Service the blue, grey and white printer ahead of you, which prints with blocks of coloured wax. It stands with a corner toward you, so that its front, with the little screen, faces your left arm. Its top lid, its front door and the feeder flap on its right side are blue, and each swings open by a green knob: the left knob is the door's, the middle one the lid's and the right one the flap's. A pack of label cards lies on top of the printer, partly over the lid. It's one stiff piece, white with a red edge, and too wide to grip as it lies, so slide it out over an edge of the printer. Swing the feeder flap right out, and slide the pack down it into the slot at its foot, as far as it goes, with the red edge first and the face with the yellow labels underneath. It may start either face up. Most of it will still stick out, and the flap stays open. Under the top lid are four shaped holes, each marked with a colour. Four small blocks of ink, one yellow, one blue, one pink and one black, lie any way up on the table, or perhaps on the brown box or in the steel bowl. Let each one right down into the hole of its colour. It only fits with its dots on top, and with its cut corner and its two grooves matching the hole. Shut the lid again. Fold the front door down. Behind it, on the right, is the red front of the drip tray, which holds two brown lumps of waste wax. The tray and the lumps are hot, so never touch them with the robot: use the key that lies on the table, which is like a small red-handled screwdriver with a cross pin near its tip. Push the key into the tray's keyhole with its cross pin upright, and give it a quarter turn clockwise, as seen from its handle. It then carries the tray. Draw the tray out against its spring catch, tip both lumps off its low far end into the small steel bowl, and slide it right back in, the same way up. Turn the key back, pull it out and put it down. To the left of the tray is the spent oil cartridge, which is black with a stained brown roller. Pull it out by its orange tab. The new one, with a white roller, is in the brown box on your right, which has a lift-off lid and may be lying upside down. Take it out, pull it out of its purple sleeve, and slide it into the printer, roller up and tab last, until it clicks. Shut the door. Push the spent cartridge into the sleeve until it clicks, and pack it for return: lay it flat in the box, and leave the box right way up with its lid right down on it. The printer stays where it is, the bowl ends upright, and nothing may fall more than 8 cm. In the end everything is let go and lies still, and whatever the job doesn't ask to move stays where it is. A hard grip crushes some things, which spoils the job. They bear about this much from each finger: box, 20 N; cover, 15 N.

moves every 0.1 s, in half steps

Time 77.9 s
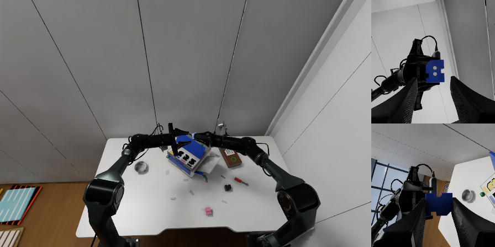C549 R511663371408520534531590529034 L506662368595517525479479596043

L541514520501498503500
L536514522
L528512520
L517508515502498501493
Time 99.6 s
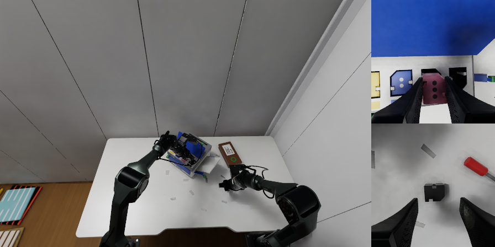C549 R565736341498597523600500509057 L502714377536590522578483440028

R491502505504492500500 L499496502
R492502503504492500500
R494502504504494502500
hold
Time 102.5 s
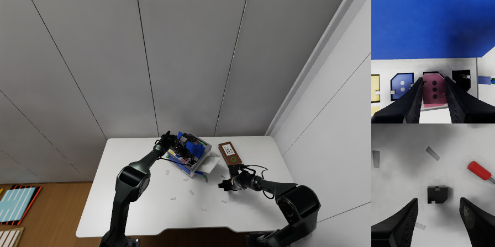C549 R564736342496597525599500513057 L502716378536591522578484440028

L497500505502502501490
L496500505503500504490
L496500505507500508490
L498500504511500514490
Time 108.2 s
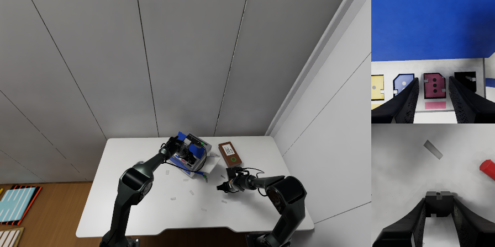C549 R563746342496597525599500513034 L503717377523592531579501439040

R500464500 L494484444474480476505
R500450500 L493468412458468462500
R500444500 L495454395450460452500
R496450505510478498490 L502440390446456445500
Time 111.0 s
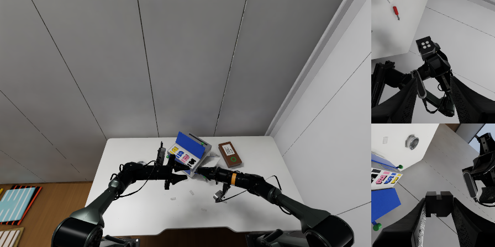C549 R515677335411526537456428446034 L503670329595527514518413545043

R465450448569448491490
R476466457552460494490
R481474465540468495490
R489486477521480497490
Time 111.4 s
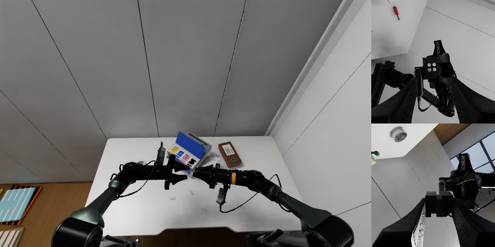C549 R511672329406522525468450419034 L503670329595527514518413545043

R493494486509490500490
R496496489502494501490
R497498492
R497498492
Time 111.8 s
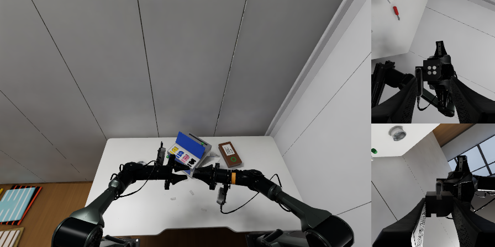C549 R511672329405522523469453417034 L503670329595527514518413545043

R497496492
R498498495
R497498496
hold
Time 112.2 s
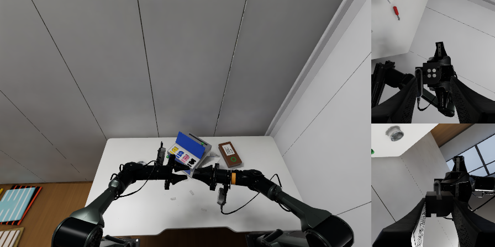C549 R510671328405521522471453417034 L503670329595527514518413545043

hold
hold
hold
L515504501
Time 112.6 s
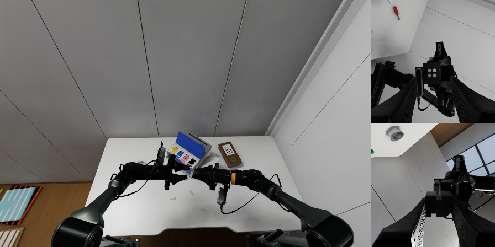C549 R510671328405521522471452417034 L504670329595527514518413545043

L528508502
L537512507
L542512509
L535508510
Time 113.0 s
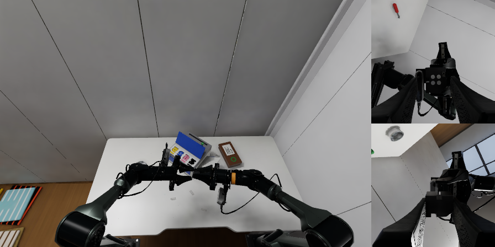C549 R510671328405521522471452417034 L509673329595527513518414547043

L529504509
L515498510504496500493
L509496509504496500493
L505494507
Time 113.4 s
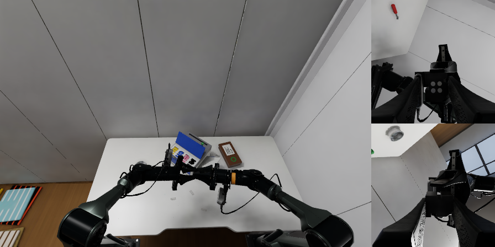C549 R510671328405521522471452417034 L511673330595527514518413546038

L505496504
L503496504
L503496504
L501496503
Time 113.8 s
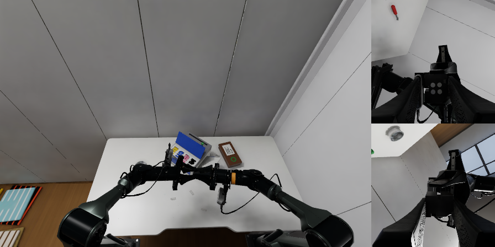C549 R510671328405521522471452417034 L512674330595527515518413546037

L501496503
L502496501
hold
hold
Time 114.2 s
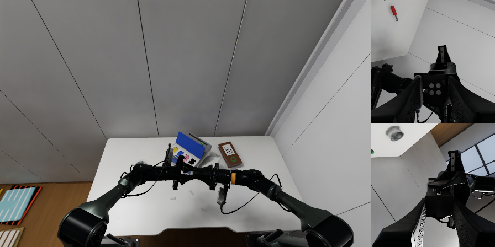C549 R510671328405521522471452417034 L512673330595527515518413546037

L500498500500500500480
L498498499500500500481
L498498499500500500490
L500500500500500500491
L500500500500500500491
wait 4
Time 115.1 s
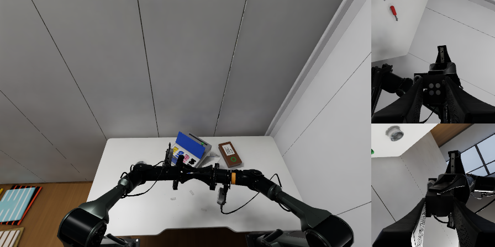C549 R510671328405521522471452417034 L512673330595527515518413546028

R502502501500500500515
R502500501502500501515
R518498495500500500510
R535494492
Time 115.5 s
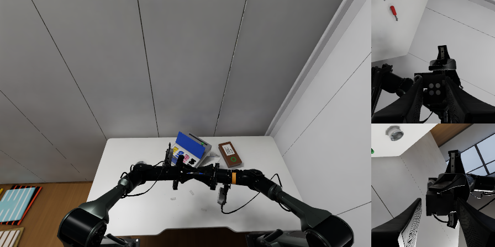C549 R512671328405521522471452417048 L512673330595527515518413546028

R545492488
R551492482
R556518494485514504482 L506534512516512521490
R561544507470530508482 L510566525532524544490
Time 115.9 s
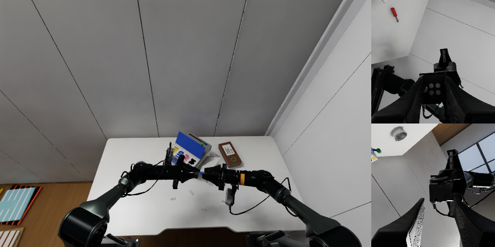C549 R520671327405521525468449420035 L513675331594531514523412541028

R576574523454550513491 L510594540546532562490
R588584533446564516500 L504608548552536567490
R600586559446576516500 L496606560555536566490
R607582578448582515500 L490602568557536565490
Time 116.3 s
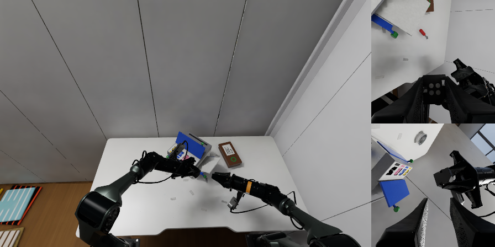C549 R533684334416524549451427452030 L513690340580559509559419508028

R614580590450584512500 L486592580559536562490
R621584594449586509500 L485584588562538561490
R628594585446584510500 L486572598563538559490
R633600575445584509500 L487564605565538558490
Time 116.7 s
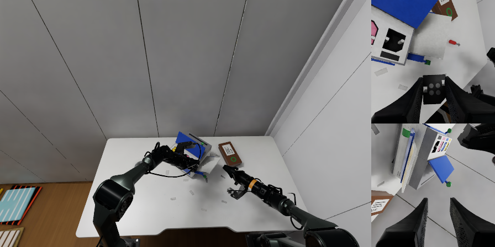C549 R552696349444537574444417498030 L512702354560578517578446469028

R633608555442582510500 L491552611566538556490
R631610541440580509500 L494544615567538554490
R624610524439578511500 L496540578545526535490
R616606513439578511500 L497542543524514518490
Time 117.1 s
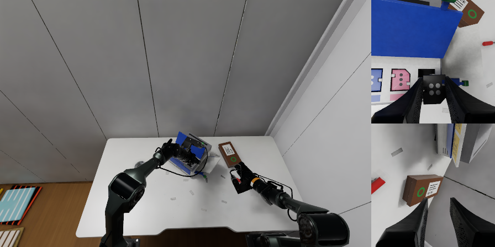C549 R572714357475560576458423547030 L511709369544584532579480442028

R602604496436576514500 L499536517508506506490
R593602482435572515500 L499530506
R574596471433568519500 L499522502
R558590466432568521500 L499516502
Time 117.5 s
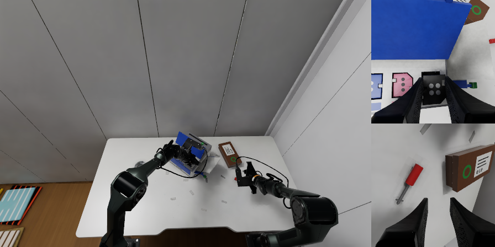C549 R586730356496583556490444582030 L511712370544584533578483439028

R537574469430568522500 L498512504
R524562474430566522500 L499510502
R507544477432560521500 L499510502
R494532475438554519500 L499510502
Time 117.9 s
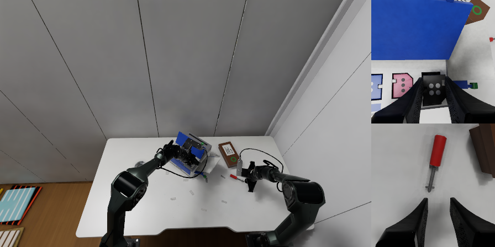C549 R590739354501597523526478594030 L511713370544584533578483440028

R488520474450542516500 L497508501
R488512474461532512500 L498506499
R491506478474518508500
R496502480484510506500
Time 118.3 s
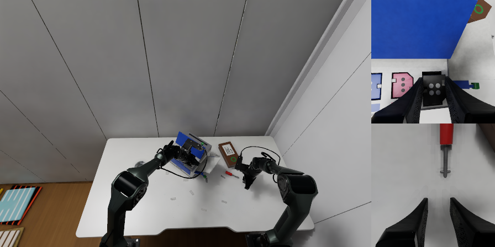C549 R588741353497600505542497591030 L511714370543584533578483440028

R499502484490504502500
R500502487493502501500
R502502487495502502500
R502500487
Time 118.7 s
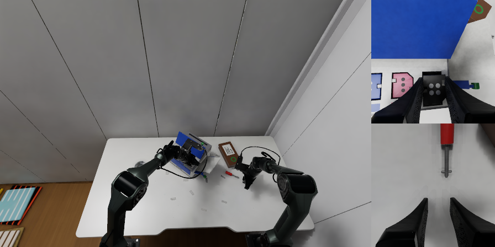C549 R588741352497600504543498590030 L511714370543584533578483440028

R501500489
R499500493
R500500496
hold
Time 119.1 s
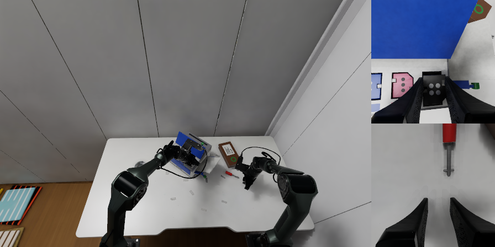C549 R588741352496600502544500590030 L511714370543584533578483440028

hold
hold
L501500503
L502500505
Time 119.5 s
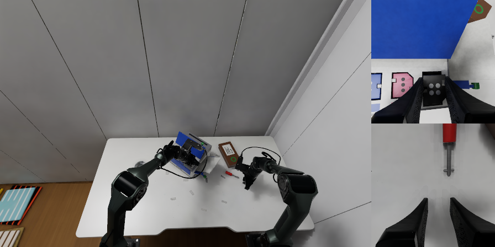C549 R589741352496600502544500590030 L511714370543584533578483440028

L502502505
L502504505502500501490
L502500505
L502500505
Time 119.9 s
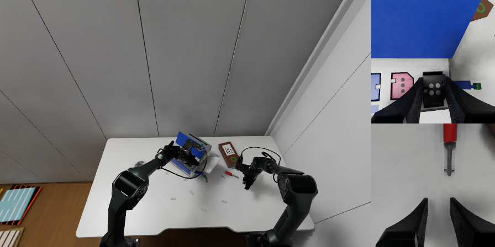C549 R589741351496600502544500590030 L511715371543584533578483440028

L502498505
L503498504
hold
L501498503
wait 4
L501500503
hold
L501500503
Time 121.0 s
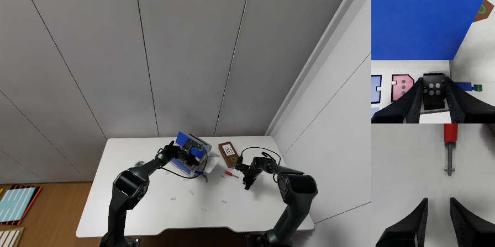C549 R589741351496600502544500590030 L511715371543584533578483440028

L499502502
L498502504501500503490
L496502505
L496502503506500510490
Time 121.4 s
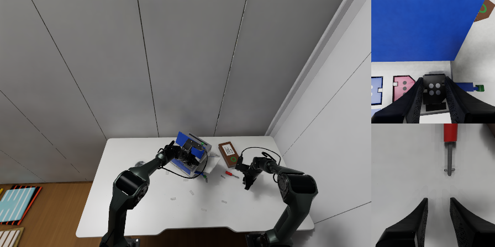C549 R589741351496600502544500590030 L511715372542584534578485439028

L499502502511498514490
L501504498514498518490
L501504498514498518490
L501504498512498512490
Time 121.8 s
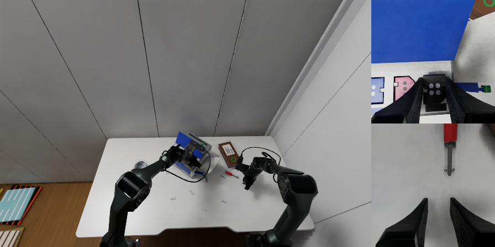C549 R589741351496600502544500590030 L512716371534585540578498438028

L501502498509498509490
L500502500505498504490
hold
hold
